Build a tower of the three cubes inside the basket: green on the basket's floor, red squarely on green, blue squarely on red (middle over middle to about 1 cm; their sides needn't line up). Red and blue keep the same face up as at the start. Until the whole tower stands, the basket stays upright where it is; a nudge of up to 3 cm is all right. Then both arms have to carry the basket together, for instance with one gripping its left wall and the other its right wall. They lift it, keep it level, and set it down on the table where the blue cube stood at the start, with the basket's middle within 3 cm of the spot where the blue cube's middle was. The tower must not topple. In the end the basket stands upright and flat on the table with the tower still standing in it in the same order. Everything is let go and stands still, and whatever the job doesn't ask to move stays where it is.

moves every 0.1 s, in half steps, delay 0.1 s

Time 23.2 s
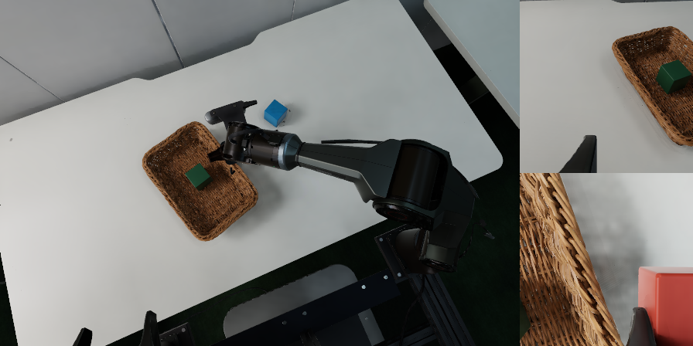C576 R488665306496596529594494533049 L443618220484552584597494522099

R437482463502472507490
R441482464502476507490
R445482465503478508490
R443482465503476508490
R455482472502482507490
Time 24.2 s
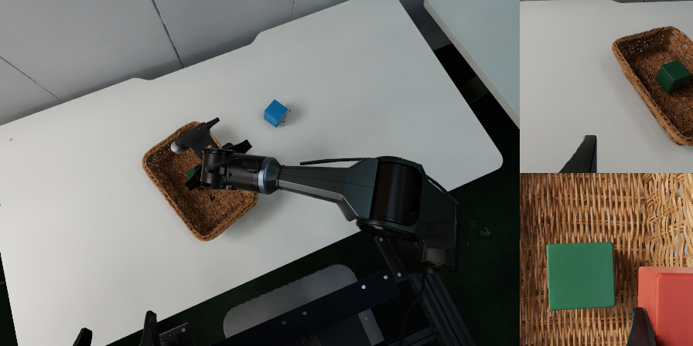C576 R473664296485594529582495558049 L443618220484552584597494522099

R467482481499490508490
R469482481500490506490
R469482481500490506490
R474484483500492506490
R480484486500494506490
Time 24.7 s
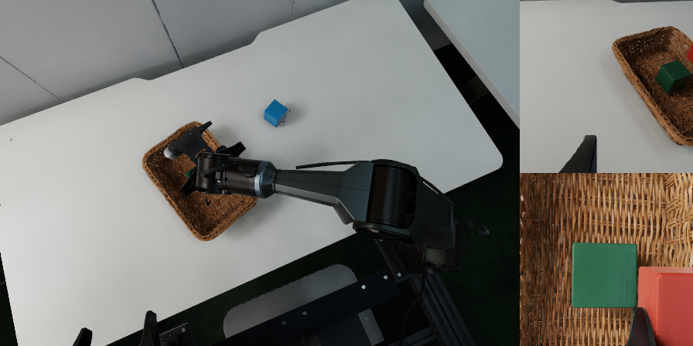C576 R470664294482594529579496562049 L443618220484552584597494522099

R483484489500496506490
R485484490500498506490
R485486490
R485486490
R487486490
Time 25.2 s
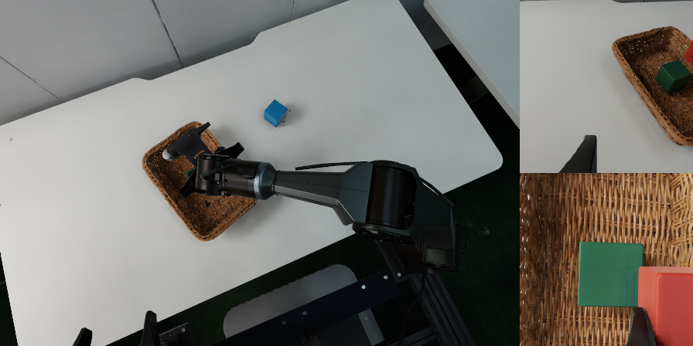C576 R469664293481594529578496563049 L443618220484552584597494522099

R490488494
R494492498
R497492501
R499494502
R499496502
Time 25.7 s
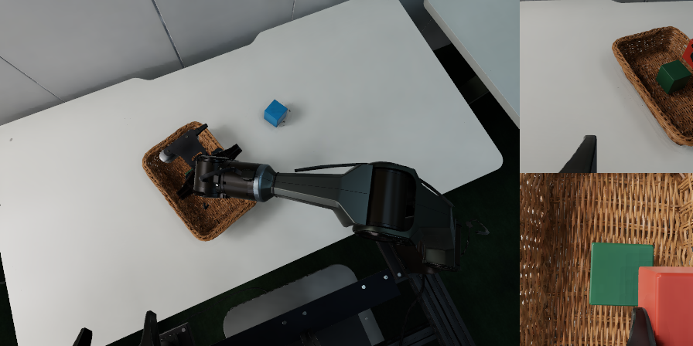C576 R467663292479594528577498563049 L443618220484552584597494522099

R499496502
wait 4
R480504496498500499490
R458512492496502500490
R455526489494502498490
R467546485493500495490
R486554486495498491490
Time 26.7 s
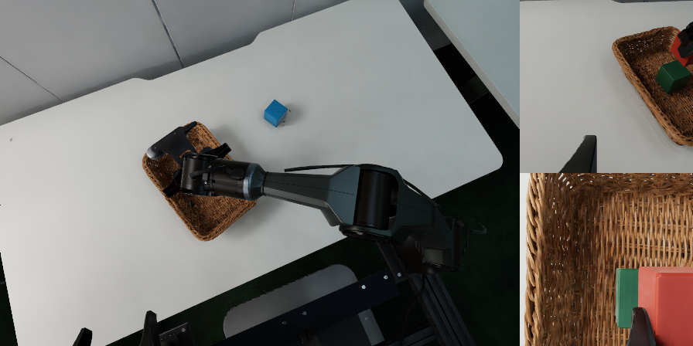C576 R460662292476593527579502562049 L443618220484552584597494522099

R495552490497498492490
R501542492498498493490
R502536494
R500526496
R500522496
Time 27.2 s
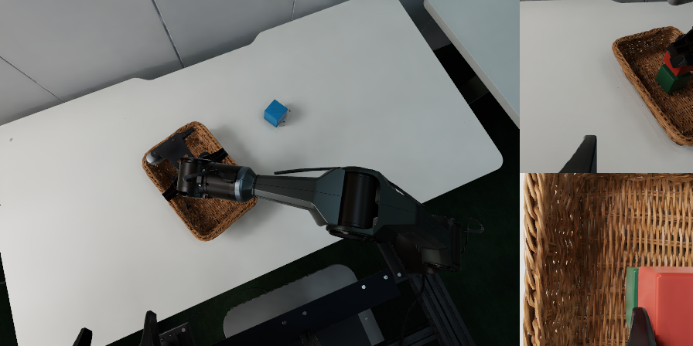C576 R459667291478594526578502562049 L443618220484552584597494522099

R504522495500500496532
R504520495499500497532
R502520494499500497524
R504518495500498496505
R506516496
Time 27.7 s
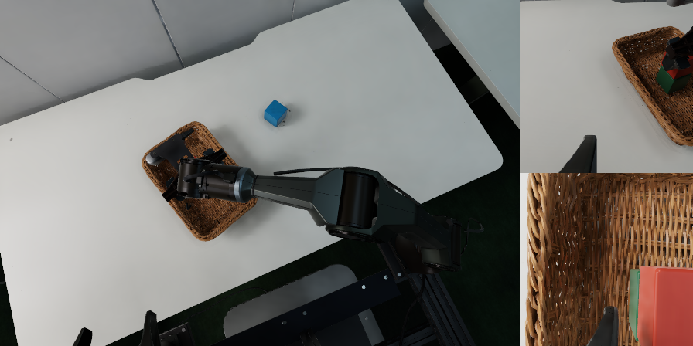C576 R458668291477594526578502562079 L443618220484552584597494522099

R505512498
R504506500
R509478495
R513452490
R521430489
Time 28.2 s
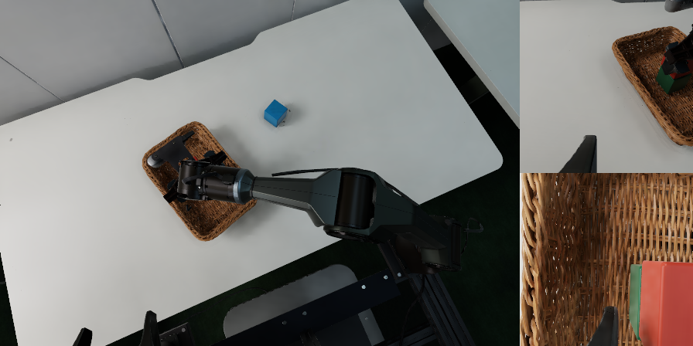C576 R459670290479594525578501563079 L443618220484552584597494522099

R525412491
R538426513498494499500
R551448535494490498500
R562472550493486495500
R568484563494488498500
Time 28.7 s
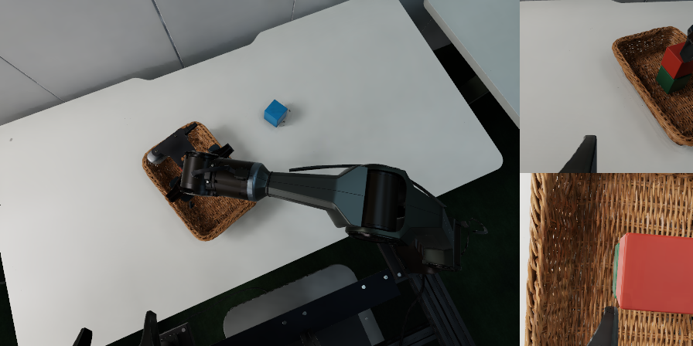C576 R465658291480595523575500566079 L443618220484552584597494522099

R566488562496488500500
R561488558497486503500
R562488555498486506500
R562490550497488507500
R562492550499490508500
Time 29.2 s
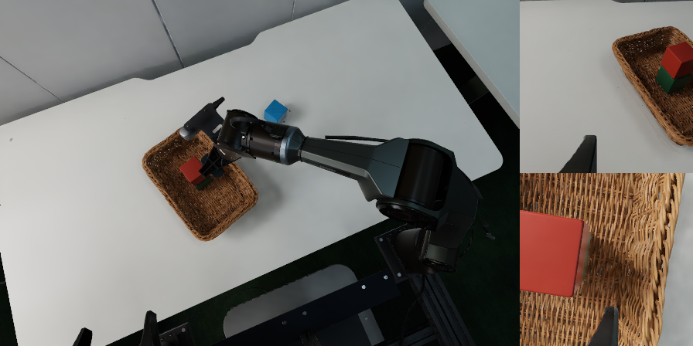C576 R480659303481597517570501572079 L443618220484552584597494522099

R561494552499490508500
R561494554501492509500
R562494556503492510500
R558494559506494511500
R557494563508494512500
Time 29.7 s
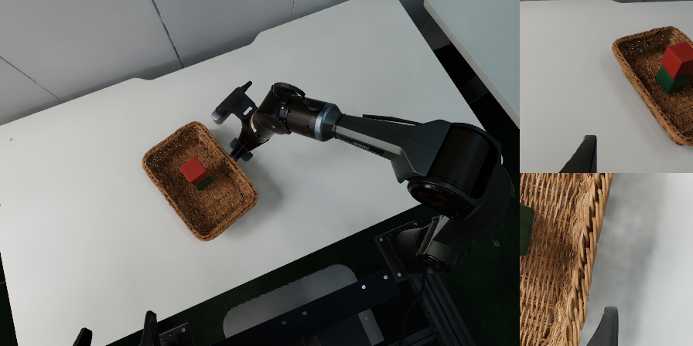C576 R494660312477596515565504576079 L443618220484552584597494522099

R554494564508496512500
R556496565510498513500
R557496563511500511500
R558498561512500509500
R537494542510500508500
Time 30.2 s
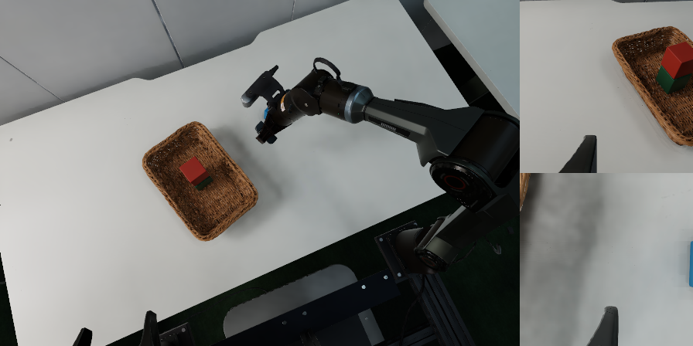C576 R507663324473595518564504577079 L443618220484552584597494522099

R532494538510500508500
R530496538510500508500
R531496536510500506500
R524494531509502506500
R515496527507502505500
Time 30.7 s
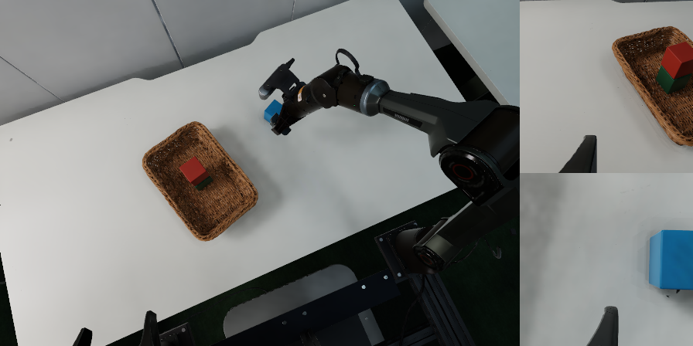C576 R515665331470593521563502578079 L443618220484552584597494522099

R508500523507502505500
R506502522507502505500
R507508520505502504500
R508510518
R507514516
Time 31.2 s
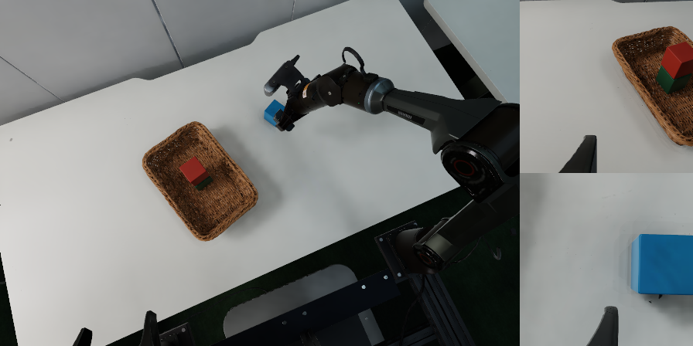C576 R517666334469592525563501577079 L443618220484552584597494522099

R507514516
R506510513
R505506510
R503502510
R502500507
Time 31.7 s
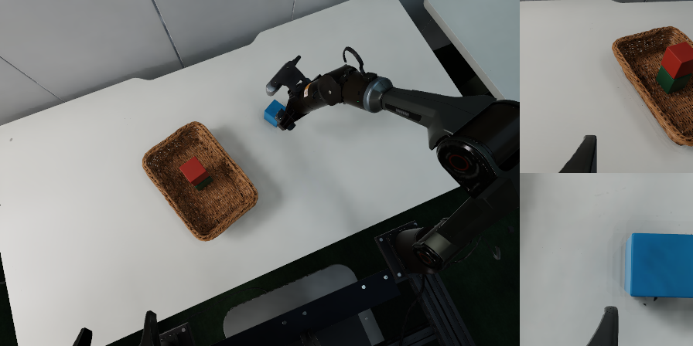C576 R517668335469592525563501578079 L443618220484552584597494522099

R502500507
R502498507
R502498507
R502498507
R500500504
hold
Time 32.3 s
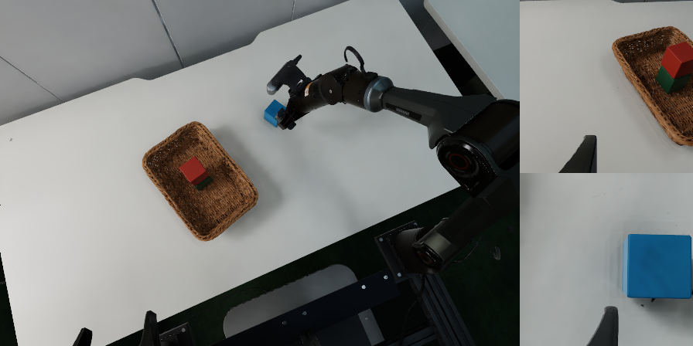C576 R518669336468592525564501577079 L443618220484552584597494522099

hold
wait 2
R492520503503500499500
R483542504
R477562508
R475570509
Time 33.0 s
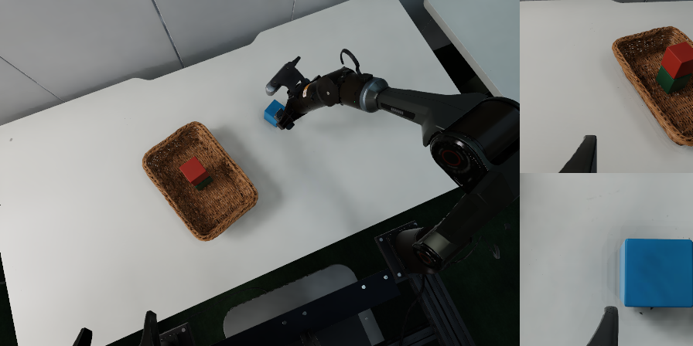C576 R517673337468591526564501577079 L443618220484552584597494522099

R473564513
R472552517
R474536516
R478526513
R483512506
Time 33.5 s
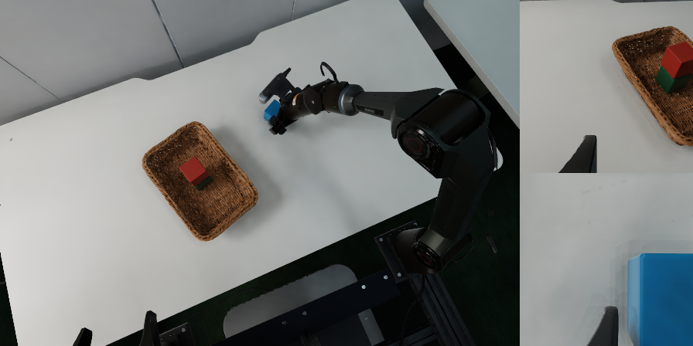C576 R514686340470592526565500576079 L443618220484552584597494522099

R488502502
R489496500501500503460
R491496501501500503460
R491496501501498503460
R492496499502498501477
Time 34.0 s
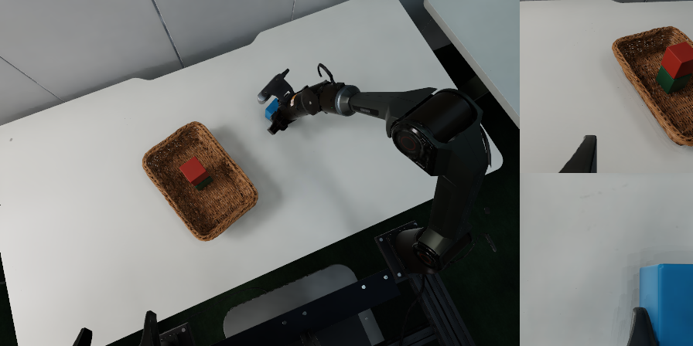C576 R513687340469591526565501576049 L443618220484552584597494522099

R494496500502498501477
R496496500502500501477
R497474501
R499452502
R496428499
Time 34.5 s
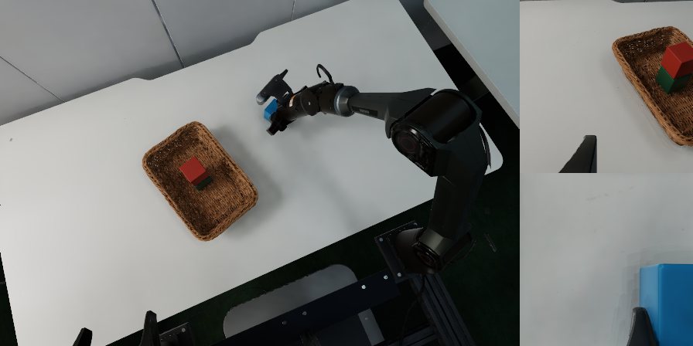C576 R512687340469591526564501576049 L443618220484552584597494522099

R494412498
R484414487499498502490
R473420475496498500490
R464434460494498498490
R458442453494498498490
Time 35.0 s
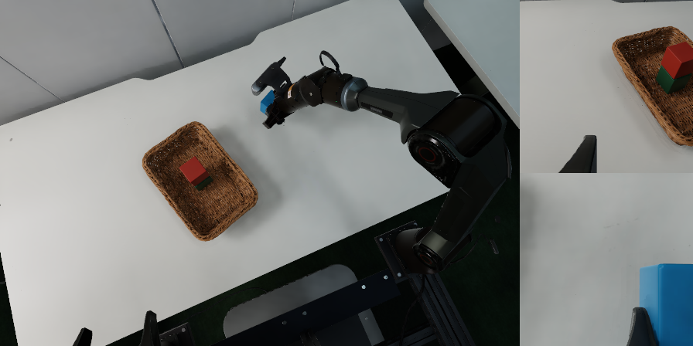C576 R508673338468591525564502577049 L443618220484552584597494522099

R458450447
R457454446494500498490
R457458445
R458460443497502497490
R461462442497502497490
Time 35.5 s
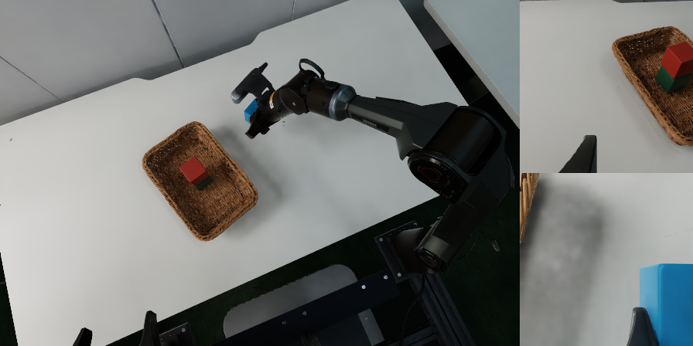C576 R498665327469593521563504578049 L443618220484552584597494522099

R461464442
R461466442499504497490
R461466442
R458466443
R458468443501506498490
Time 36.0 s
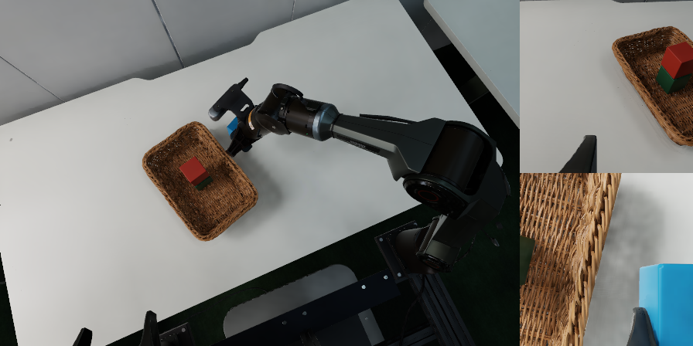C576 R488661314470593520564504577049 L443618220484552584597494522099

R459470445501506498490
R459474445501506498490
R459480445501506498490
R461484446503508499490
R477490465503506497490
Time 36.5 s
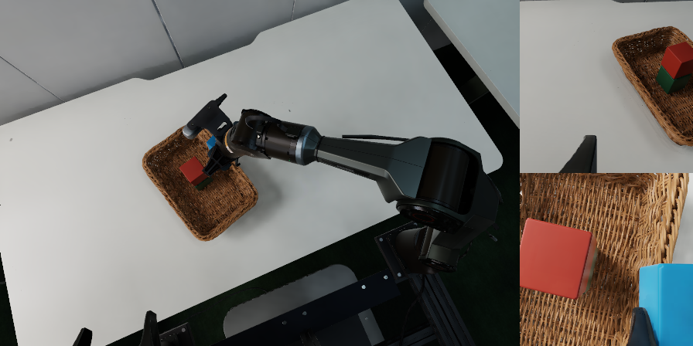C576 R477655302469593521565504576049 L443618220484552584597494522099

R480490469503506499490
R483488472503506499490
R481488471503506499490
R488490480
R492492486
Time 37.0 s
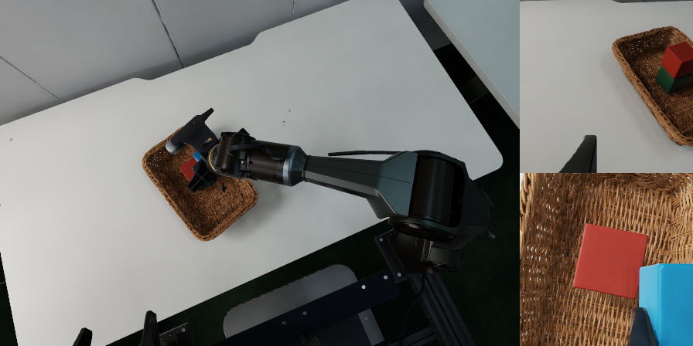C576 R471653294469592523567504574049 L443618220484552584597494522099

R495494490503504497490
R494494489
R494494487
R495494490503504499490
R497494492
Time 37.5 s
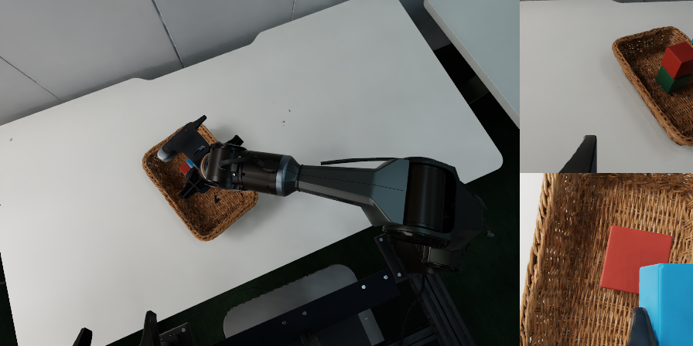C576 R468652290469592524568504573049 L443618220484552584597494522099

R497494492
R498496493
R503496499
R506498502
R507498505
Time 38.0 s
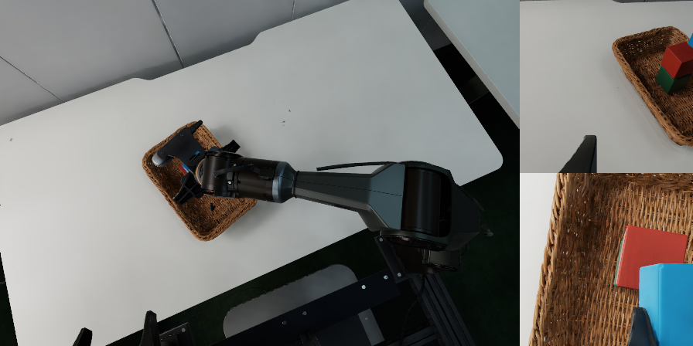C576 R466651288468592524569505572049 L443618220484552584597494522099

R509498506
R507498505
R507498505
R507498505
R503498503
hold
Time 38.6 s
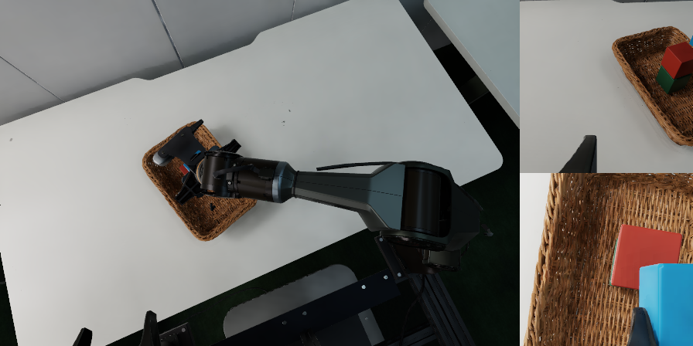C576 R467651289470592525569503572049 L443618220484552584597494522099

hold
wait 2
R481504505502500501490
R463508511504500500490
R457516511
R464526510505500498490
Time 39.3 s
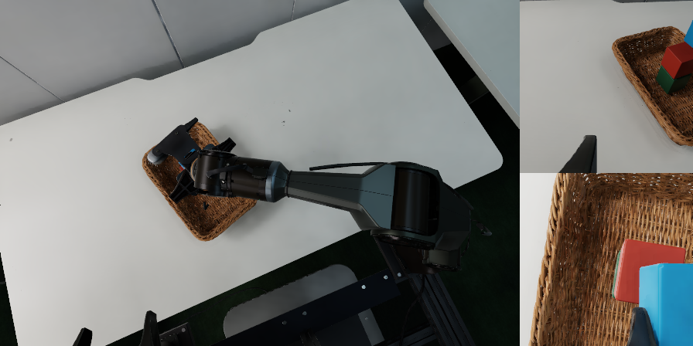C576 R463651290469591527570502572049 L443618220484552584597494522099

R478528506
R488528504
R493524502
R494518500
R494510500
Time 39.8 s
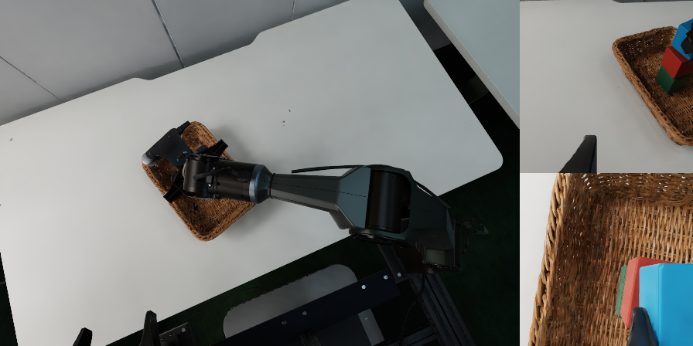C576 R460656291471592528570500572049 L443618220484552584597494522099

R496506500
R496506499499498502532
R498506499499498502532
R498506499499498502525
R501508498500498500506
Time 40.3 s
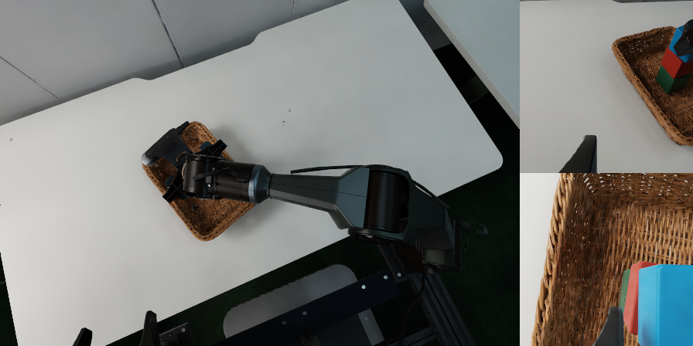C576 R459657291470591529570500572076 L443618220484552584597494522099

R501506498
hold
hold
R507480494 L506502524495504491460
R513458488 L510502545489508483460
